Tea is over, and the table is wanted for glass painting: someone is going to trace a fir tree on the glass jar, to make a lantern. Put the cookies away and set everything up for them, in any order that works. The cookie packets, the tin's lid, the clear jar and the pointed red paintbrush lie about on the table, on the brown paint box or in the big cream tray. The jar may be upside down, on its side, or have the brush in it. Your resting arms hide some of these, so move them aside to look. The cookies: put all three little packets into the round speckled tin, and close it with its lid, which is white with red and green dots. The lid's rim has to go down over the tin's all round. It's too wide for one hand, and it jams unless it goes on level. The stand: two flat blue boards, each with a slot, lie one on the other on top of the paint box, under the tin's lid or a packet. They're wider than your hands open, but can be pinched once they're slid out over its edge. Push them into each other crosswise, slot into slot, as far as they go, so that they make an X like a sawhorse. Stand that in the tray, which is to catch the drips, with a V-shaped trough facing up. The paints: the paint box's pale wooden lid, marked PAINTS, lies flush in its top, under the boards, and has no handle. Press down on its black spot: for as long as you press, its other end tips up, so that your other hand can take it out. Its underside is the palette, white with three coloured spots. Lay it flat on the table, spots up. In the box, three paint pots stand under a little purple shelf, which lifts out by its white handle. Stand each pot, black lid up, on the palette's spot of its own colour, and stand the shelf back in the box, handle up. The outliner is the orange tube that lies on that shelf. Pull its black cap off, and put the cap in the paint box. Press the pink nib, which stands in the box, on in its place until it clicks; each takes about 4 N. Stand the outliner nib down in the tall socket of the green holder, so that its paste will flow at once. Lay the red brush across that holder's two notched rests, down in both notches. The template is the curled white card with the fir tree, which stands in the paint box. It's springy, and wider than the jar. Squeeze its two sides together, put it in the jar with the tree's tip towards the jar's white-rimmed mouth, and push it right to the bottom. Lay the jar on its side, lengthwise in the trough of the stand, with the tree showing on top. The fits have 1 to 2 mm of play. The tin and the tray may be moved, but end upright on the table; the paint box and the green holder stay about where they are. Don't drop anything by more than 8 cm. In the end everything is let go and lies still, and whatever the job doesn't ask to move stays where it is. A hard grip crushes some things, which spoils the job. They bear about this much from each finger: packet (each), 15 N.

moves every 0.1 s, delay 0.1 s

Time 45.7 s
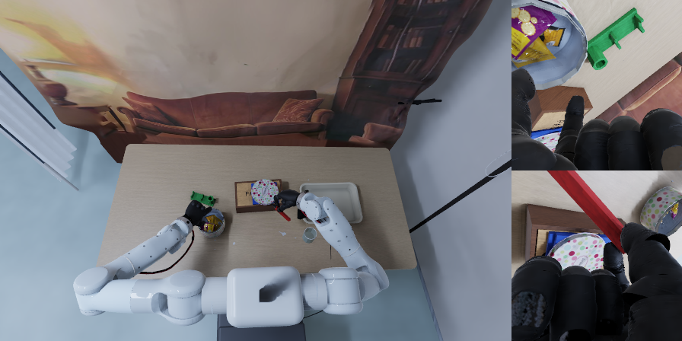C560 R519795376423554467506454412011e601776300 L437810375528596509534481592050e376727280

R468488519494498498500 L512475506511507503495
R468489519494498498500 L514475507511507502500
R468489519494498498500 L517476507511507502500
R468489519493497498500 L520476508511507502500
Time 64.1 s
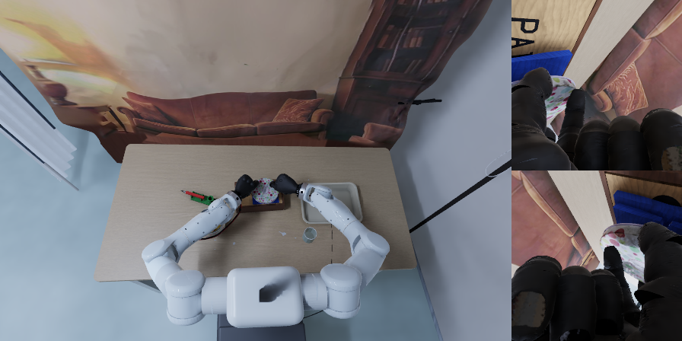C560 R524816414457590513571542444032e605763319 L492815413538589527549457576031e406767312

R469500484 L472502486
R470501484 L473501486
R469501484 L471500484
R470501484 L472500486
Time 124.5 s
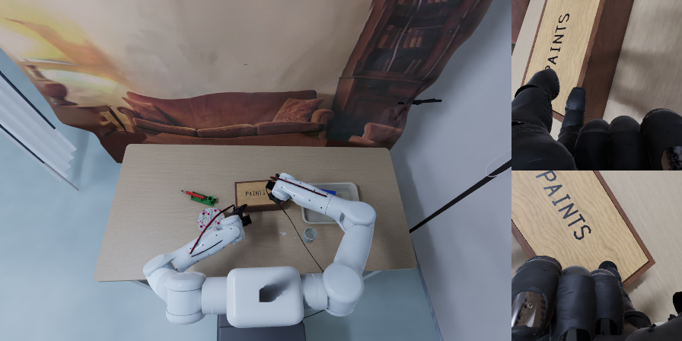C560 R518813412477538590491407537079e592742341 L484820387535512593473596498024e409776302

R500509500e498495503
R500509499e498494503
R501507500
R501508500
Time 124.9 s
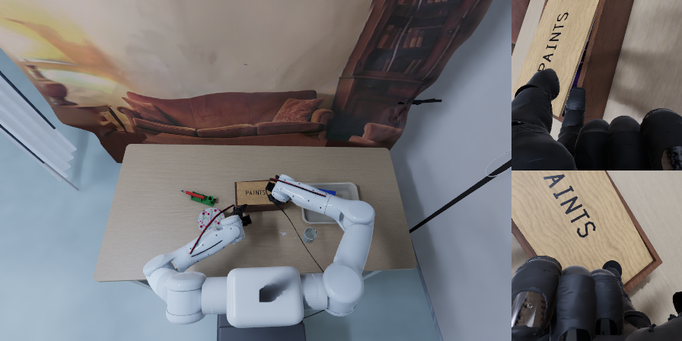C560 R517816412477537590491407536079e591741342 L484820387535512593473596498024e409776302

R501507500
R500505499
R500503499
R500503499
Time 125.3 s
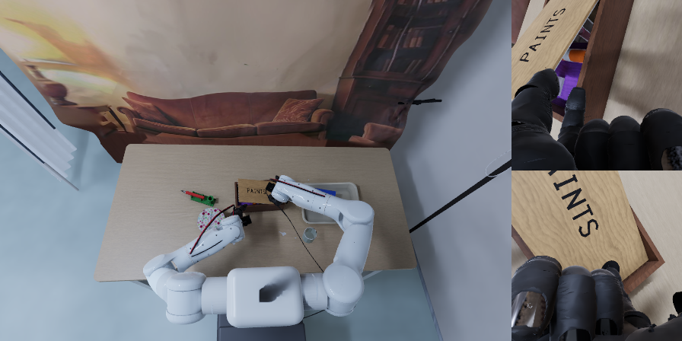C560 R518817413477537590491407536079e591742342 L484820387535512593473596498024e409776302

R500503499
R500502499
hold
hold
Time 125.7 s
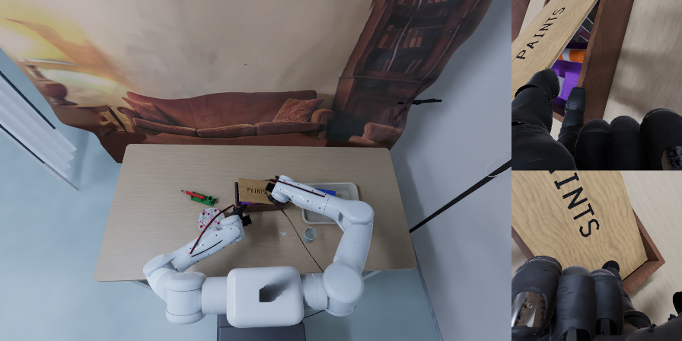C560 R518817412477537590491407536079e591742342 L484820387535512593473596498024e409776302

hold
hold
hold
hold
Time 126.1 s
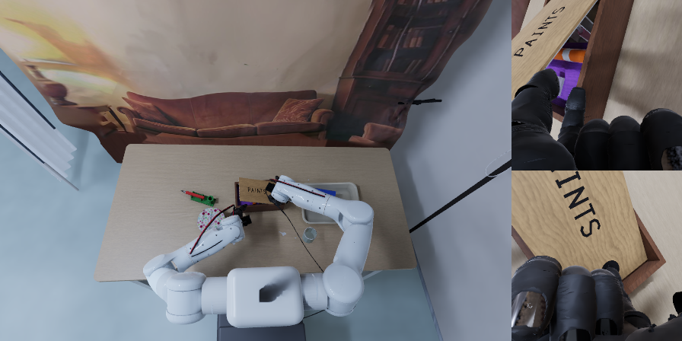C560 R518817412477538590491407536079e591742342 L484820387535512593473596498024e410776303

hold
L502495506500500506500
L504491511499501511500
L506490516500501507500
L502495518500500503500
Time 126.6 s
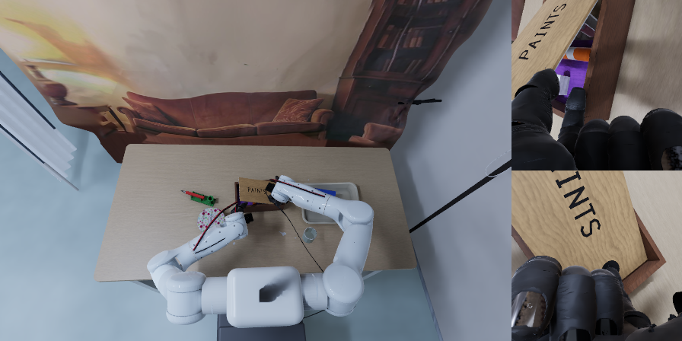C560 R518817412477538590491407536079e591742342 L485818391534516593464593497024e413776307

L499499519
L499499520
L500499512501500500478
Re500494502 L501499503501500500478e499496506
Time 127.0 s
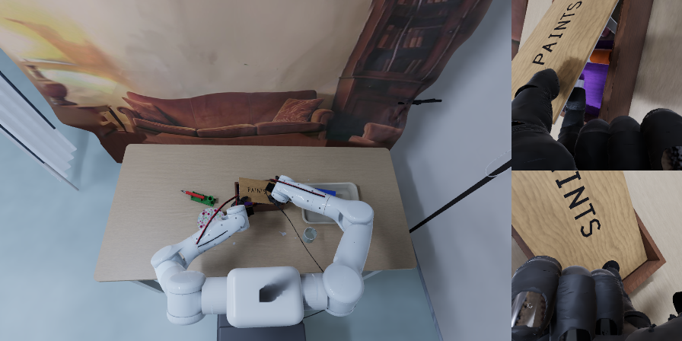C560 R518817412477538590491407536079e590742342 L484817398533516593463593498002e415775310

Re500495502 L502501499e498496504
hold
hold
hold
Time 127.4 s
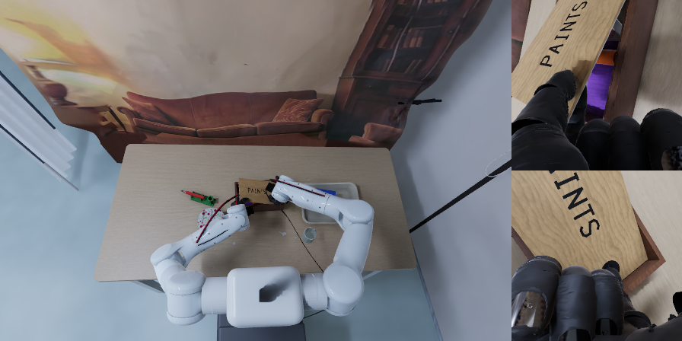C560 R518817412477538590491407537079e591740342 L484817398533516593463593498002e415774312

hold
R500487500 L499492499
R501473500 L497484499
R512464503 L494477501
R523465505 L494475502
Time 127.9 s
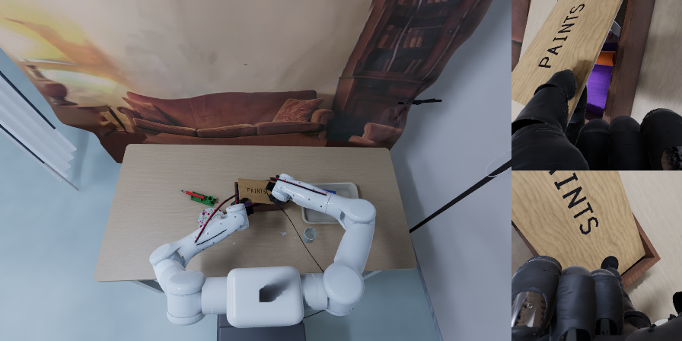C560 R520810412477539589491408538079e593738341 L483813397534517592463593497001e413772313

R525475505 L495480503e484469523
R517483504 L496485504e490477516
R512488502 L498490502
R509489502 L498492502
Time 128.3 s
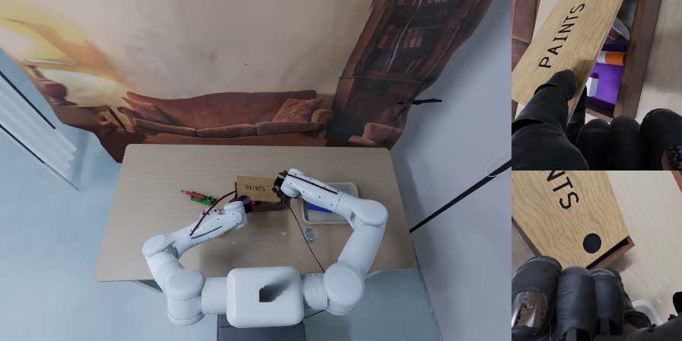C560 R528804412477539589491408537079e599734339 L482808397534516593463593497001e409764318

R507490503 L497494502
R506492503e505490498 L497494502e495486508
R507492503e505490498 L498494501e495484510
R507492503 L498493502
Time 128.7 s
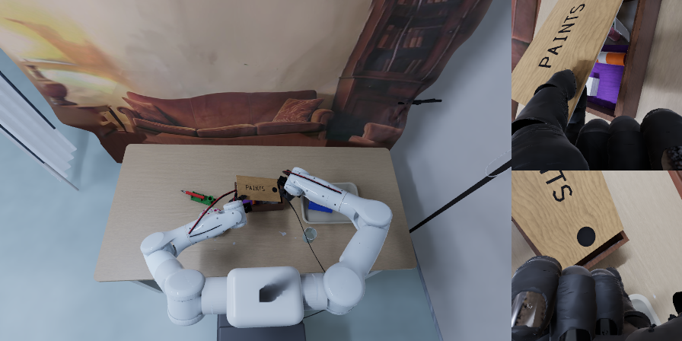C560 R531802413477539589491408537079e602732338 L482807397534517593463593497001e407762320

R506493502 L499494501
R504494502 L498495502
R502495502 L498496502e497489506
R500495502 L498496502e497490506
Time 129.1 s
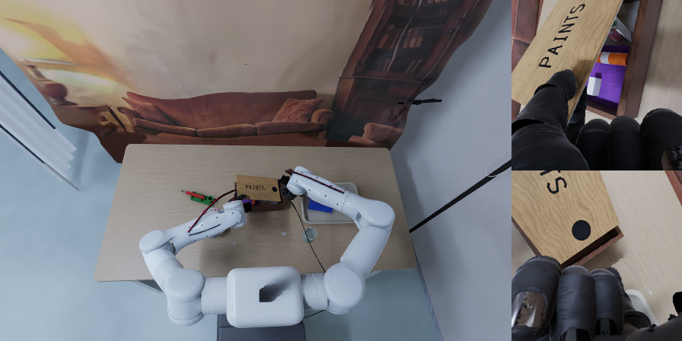C560 R533801413477538589491408537079e603731337 L482806397534517593463593497001e407760321

R500496502 L498496502
R500496502 L499498501
R500497501 L499498501
R499498501 L499498501
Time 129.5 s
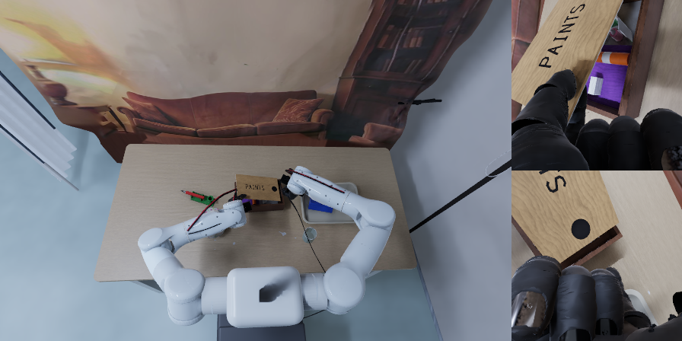C560 R533800413477538590491408537079e603730337 L482805397534516593463593497001e406758322

hold
hold
hold
hold
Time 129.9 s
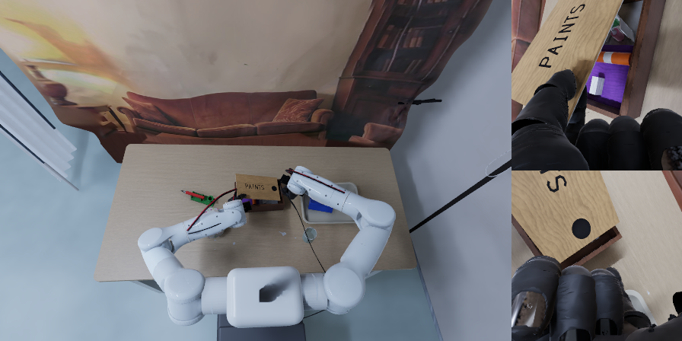C560 R532800413477538590491407537079e605731335 L481805397534516593463593498001e405757321

hold
R500500487502496507494 L502498497506505503500
R501501474503493513494 L504495494512510506500
R504505465501492515492 L506496489513512507500
R501504464501491516495 L506497489513512506500
R502504466502491516493 L506497489513511506500
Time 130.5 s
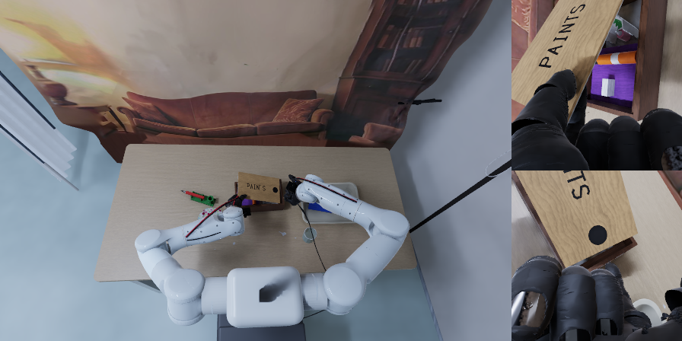C560 R533799403459527587508406533070e615732325 L483802395546501589456587522001e403756319

R502505465502491515495 L506497489514511507500e492495495
R503506465501491515493 L507497489514512507500
R503506465501491515494 L505497490513512507500
R503506466501492515492e513505469 L505497490513511506500
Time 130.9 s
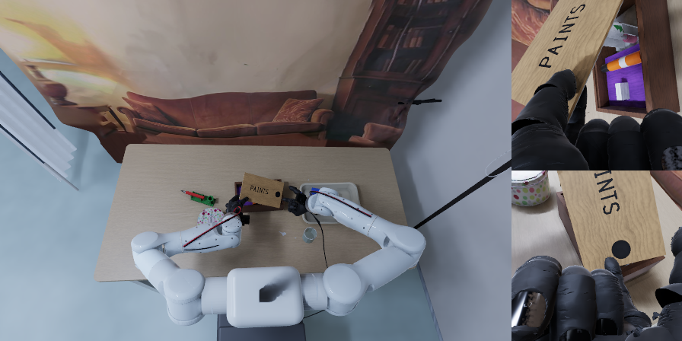C560 R533799390443512581525408531058e624733311 L485799392561489579453575547001e399755317

R502506465501492516495e510505472 L505496491514511506500
R502505466501492516493 L505497491514511507500
R504506466501491515495 L504497491513511507500
R505507467501492515493 L504497491513511507500e493502489
